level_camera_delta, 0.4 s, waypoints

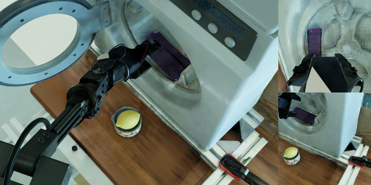R 21 698 417, 56 53 64, 43 -84 31, 43. Camera 895, 0 90 43, 100 0 0

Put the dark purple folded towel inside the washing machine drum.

R486493486500500500508
